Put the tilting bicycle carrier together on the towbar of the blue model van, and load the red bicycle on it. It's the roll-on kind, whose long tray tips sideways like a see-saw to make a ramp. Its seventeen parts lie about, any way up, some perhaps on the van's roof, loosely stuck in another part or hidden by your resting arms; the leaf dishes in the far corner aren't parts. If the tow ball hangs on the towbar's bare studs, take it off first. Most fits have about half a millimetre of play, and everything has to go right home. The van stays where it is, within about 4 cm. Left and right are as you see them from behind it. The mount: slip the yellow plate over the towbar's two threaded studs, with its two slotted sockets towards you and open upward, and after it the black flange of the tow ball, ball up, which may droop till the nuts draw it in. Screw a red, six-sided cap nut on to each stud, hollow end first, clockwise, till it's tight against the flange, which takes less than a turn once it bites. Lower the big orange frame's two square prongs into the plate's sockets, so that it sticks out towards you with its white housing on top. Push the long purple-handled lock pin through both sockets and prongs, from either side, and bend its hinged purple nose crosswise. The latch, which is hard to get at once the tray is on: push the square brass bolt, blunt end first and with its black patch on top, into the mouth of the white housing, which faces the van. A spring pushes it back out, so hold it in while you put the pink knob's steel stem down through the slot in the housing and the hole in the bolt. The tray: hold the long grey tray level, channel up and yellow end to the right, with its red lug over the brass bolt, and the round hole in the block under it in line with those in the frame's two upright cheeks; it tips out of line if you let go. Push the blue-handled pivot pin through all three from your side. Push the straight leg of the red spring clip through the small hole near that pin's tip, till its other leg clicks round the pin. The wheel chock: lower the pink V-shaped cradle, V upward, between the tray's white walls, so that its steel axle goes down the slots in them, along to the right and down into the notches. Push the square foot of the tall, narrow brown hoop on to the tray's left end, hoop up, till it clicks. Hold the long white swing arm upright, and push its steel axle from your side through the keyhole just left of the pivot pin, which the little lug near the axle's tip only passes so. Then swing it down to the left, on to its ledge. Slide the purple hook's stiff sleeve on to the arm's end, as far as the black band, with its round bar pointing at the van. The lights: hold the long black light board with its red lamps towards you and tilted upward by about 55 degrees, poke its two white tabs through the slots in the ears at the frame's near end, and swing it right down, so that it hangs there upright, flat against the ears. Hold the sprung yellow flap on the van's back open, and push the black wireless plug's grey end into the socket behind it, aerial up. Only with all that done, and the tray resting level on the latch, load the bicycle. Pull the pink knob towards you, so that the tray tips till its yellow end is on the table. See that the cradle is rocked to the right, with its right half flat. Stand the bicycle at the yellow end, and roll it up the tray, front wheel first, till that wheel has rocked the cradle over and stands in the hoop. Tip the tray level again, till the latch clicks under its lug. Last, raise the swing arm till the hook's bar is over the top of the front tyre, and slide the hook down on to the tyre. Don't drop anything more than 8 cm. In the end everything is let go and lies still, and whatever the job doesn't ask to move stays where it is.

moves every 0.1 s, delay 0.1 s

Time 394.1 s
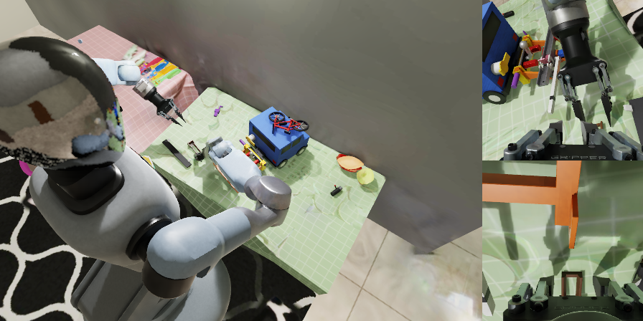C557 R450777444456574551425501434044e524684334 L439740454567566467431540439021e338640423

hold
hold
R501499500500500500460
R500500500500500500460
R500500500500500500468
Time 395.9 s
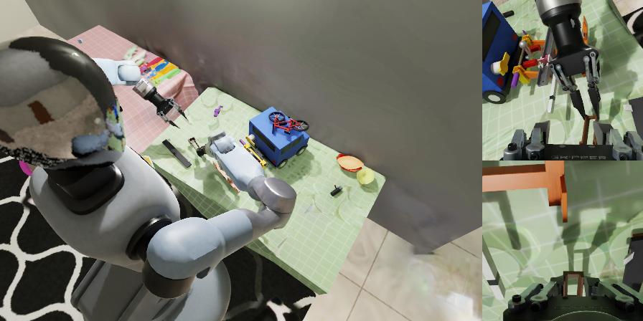C557 R451770444454573550418487444023e526684331 L439740454567566467431540439049e338640423

R500489497491511511490
R501489498491511511490
R502489498492512511490e505499495
R502490497491512511490e507496496
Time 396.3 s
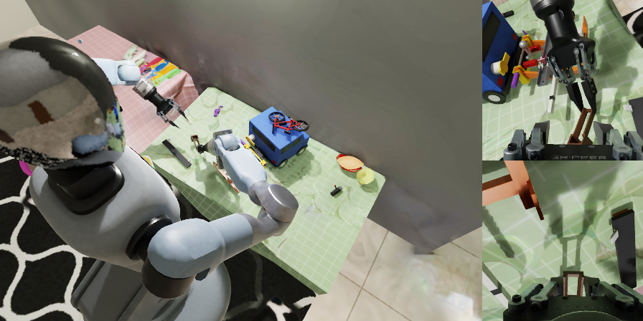C557 R452765442450572549414466463023e527687327 L439740454567566467431540439049e338640423

R504490497491511510490
R503489498492511511490
R502490496492512511490e506497494
R502490496491512511490e508493497
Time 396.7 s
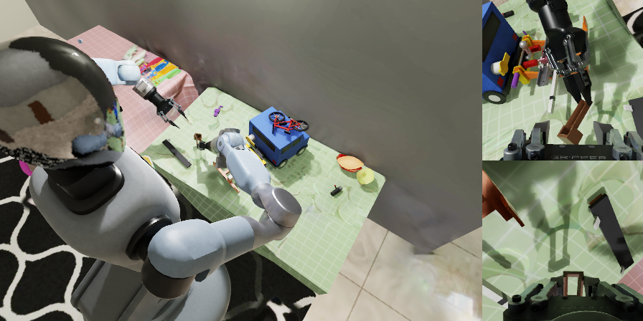C557 R453762441447570548416448484023e529687324 L439740454567566467431540439049e338640423

R504490496491511510490
R504491497492511511490
R502491496492511511490e507496495
R502491496491512511490e509492497
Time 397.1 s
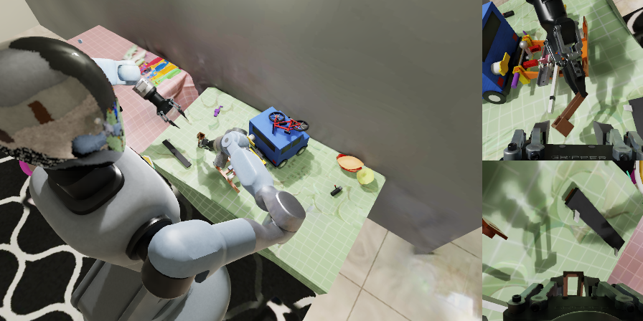C557 R455758440444567549426434506023e531687322 L439740454567566467431540439049e338640422

R504490497491511510490
R504490496491511511490 Le499505499
R504490497492511511490 Le499506499
R503491496492511511490e506498493 L499502499
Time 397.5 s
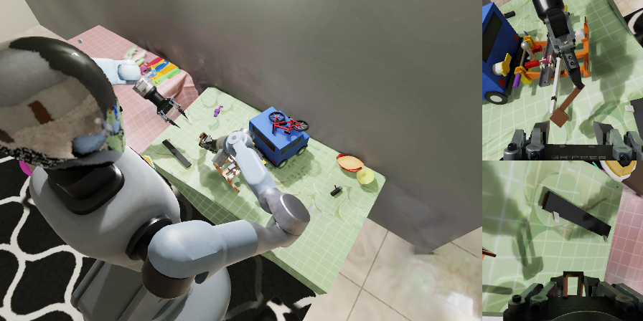C557 R457754438442565549439425527023e533686319 L440739454568566468432540439049e338641422

R502490496491512511490e506496493 L499502499
R504491496491511510490
R503490497492511511490
R504491496491512511490
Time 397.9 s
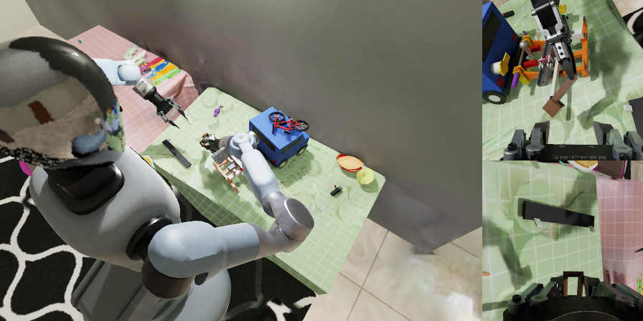C557 R459750437441562551459422546023e535686315 L440740454567566468432540439049e338641422

R503491495491511511490
R502490496492511511490
R503491496491512511490
R503491495491511511490
